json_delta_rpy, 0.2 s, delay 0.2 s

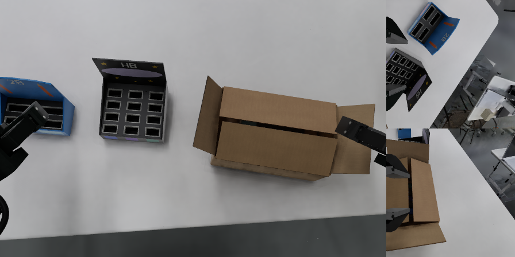R 459 -227 236, 52 38 -76, -17 -83 -53, 46. L 465 270 273, 68 -9 -73, 35 -83 43, 60. Camera 326 28 803, 24 -1 -97, 0 -100 0

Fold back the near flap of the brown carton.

{"right": {"position": {"x": -1.5, "y": -2.1, "z": -1.3}, "rotation": {"roll": 0.4, "pitch": 2.7, "yaw": 2.5}, "grip": 0.42}, "left": {"position": {"x": 1.7, "y": 1.4, "z": -1.2}, "rotation": {"roll": -0.6, "pitch": 3.5, "yaw": 0.4}, "grip": 0.56}}
